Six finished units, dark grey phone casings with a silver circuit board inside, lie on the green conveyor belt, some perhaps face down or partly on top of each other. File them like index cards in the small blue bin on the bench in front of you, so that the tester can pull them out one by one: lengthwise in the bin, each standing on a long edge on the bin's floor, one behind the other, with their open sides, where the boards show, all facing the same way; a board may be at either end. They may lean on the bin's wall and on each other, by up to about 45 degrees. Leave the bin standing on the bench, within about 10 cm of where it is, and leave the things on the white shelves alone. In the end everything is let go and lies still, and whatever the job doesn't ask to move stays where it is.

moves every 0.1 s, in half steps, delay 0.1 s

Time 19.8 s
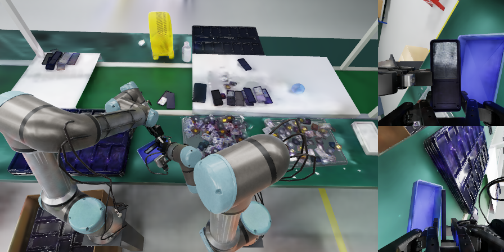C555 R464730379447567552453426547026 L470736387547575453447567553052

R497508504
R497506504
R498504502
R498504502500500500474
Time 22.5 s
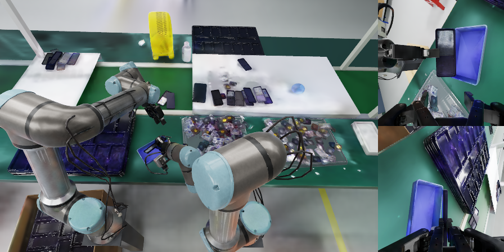C555 R464731379447567552453426547008 L469719406548575453447567553067

L502440574
L501462547
L499480524
L500492512
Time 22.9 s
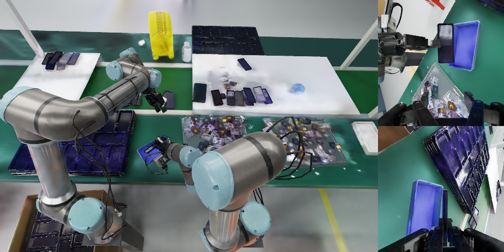C555 R464731379447567552453426547008 L470710416548575453447567553067

L499498506
hold
hold
hold
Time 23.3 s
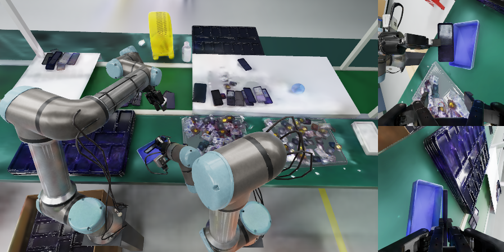C555 R464731379447567552453426547008 L470710417548575453447567553067

R500502500490498488492
R500502498482498476492
R502502498472496466492
R503502496467496459492
